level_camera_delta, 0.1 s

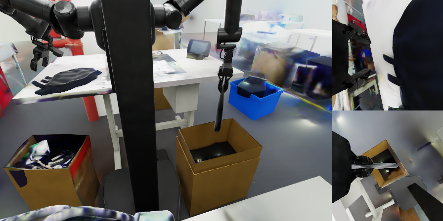R 357 484 1043, 0 100 1, -97 0 25, 7. L -881 384 1205, -47 88 4, -7 0 -100, 92. Camera 465, 0 52 86, 100 0 0

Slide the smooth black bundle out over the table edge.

R479548491503478500493 L503541504499494500493
